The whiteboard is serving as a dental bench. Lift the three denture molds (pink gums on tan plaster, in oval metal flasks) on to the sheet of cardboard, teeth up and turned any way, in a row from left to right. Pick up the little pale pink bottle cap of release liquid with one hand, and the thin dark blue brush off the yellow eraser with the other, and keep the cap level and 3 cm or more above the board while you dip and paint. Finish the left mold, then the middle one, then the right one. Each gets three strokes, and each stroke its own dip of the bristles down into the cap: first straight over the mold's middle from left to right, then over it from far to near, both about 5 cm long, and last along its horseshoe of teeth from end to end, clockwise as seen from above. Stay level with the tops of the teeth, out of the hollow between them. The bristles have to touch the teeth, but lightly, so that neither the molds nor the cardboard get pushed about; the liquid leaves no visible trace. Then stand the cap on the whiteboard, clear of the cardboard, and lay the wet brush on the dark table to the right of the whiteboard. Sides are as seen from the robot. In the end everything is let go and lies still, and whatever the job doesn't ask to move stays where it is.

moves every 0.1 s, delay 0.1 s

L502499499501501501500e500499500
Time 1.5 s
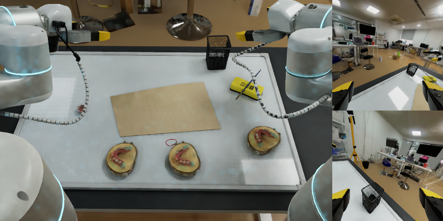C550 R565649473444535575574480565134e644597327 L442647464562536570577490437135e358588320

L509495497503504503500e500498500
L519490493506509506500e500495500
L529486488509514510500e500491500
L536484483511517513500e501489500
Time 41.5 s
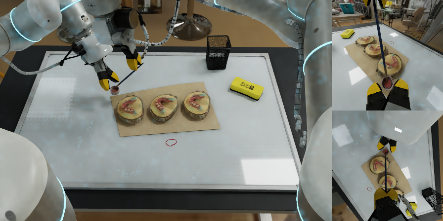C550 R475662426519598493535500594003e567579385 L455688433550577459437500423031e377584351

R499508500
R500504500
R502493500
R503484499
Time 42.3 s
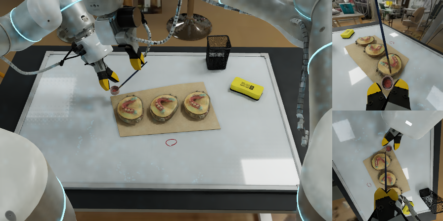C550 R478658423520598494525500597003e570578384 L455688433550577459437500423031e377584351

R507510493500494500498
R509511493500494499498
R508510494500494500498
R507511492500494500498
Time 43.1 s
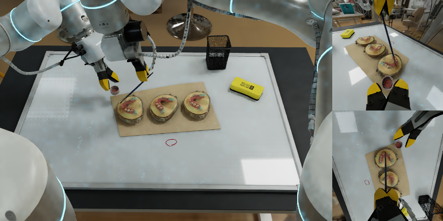C550 R482665418521598498509500600003e577577383 L455688433550577459437500423031e377584351

R511507500
R514504500
R517502500
R518501500
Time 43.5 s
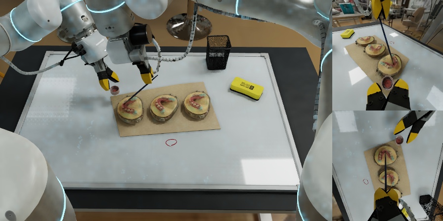C550 R486667418521598498509500600003e580577382 L455688433550577459437500423031e377584351

R517501500
R516500500
R516500500
R516500500
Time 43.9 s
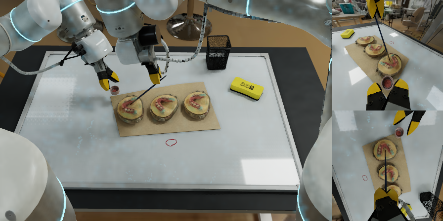C550 R492668418521598498509500600003e585576380 L455688433550577459437500423031e377584351

R516500500
R511496500
R507491500
R487482505500505501498
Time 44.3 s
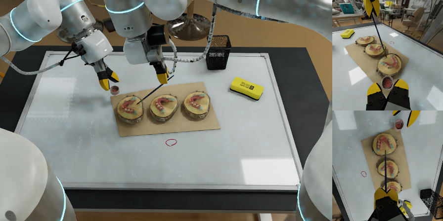C550 R497667419521598498509500600003e588576379 L455688433550577459437500423031e377584351

R469475510500510501498
R456471514500512501498
R453471515500512502498
R468481511501507502498
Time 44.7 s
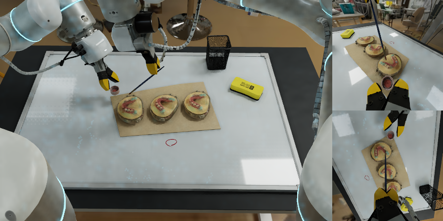C550 R488659421522597495523500597003e580576382 L455688433550577459437500423031e377584351

R485491506
R498498501
hold
hold
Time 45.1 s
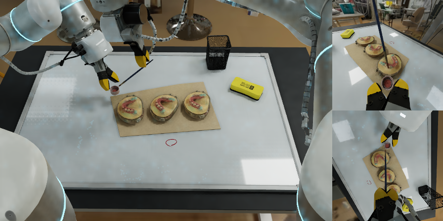C550 R482656423520598494527500596003e574577383 L455688433550577459437500423031e377584351

R497504501500502500498
R493509502500503500498
R492512502500503500498
R493513502499503500498
R493513502499503500498
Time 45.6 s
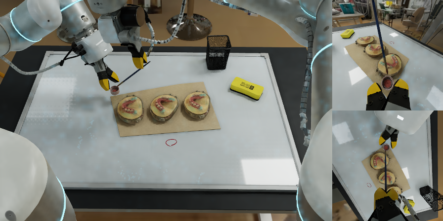C550 R479658424519598494531500595003e572578384 L455688433550577459437500423031e377584351

R493513503500504499498
R492513502500503499498
R493513501
R496513500
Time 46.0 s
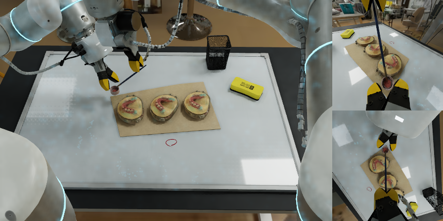C550 R476663426519598493535500594003e568579385 L455688433550577459437500423031e377584351

R499509500
R500505499
R501494499
R504485499
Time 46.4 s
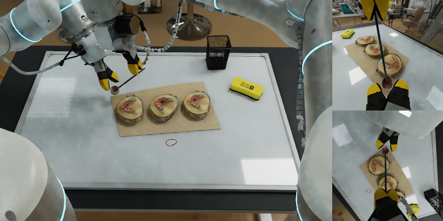C550 R476666425520598493535500594003e567579385 L455688433550577459437500423031e377584351

R514478497500496501498
R524477495500493501498
R523490495501495501498
R516503497501497501498
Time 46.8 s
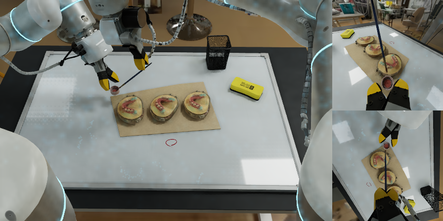C550 R482659424520598494530500595003e573578384 L455688433550577459437500423031e377584351

R513510496500497499498
R513511496500497499498
R512511496
R513511496499498500498
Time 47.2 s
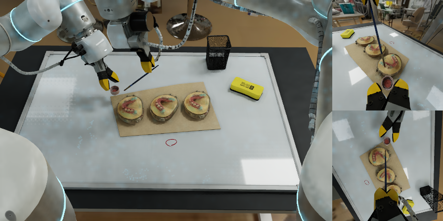C550 R486662423520598495526500597003e578577382 L455688433550577459437500423031e377584351

R513511497499497499498
R512511497
R507510497500498500498
R504509497
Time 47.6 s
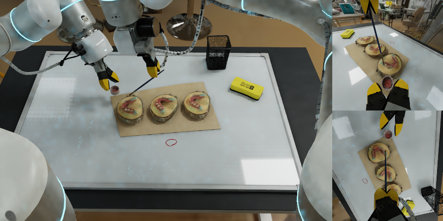C550 R490665422520598495523500597003e581576381 L455688433550577459437500423031e377584351

R502508495500496500498
R502508493500494500498
R502505491500493500498
R503503491500492499498
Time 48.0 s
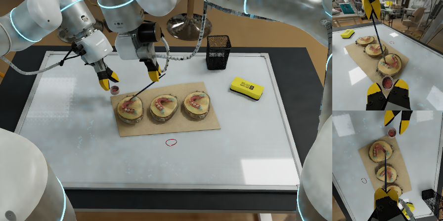C550 R490668421520598497517500599003e583576381 L455688433550577459437500423031e377584351

R502502491500492499498
R501501491500492500498
R502501491500492500498
R502501491500492500498
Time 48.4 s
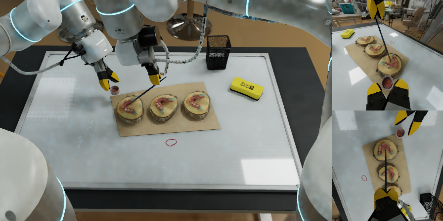C550 R491669418521598499506500600003e584576380 L455688433550577459437500423031e377584351

R501501491500492500498
R501501491500492500498
R501496493500495500498
R501491496
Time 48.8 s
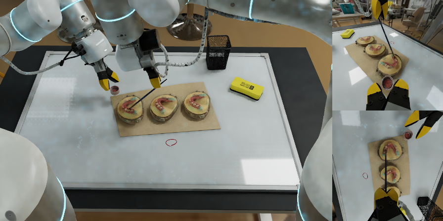C550 R491669415521598501496500600003e585576380 L455688433550577459437500423031e377584351

R493487504500505501498
R486485510500510501498
R481485514500513501498
R479486514500513501498
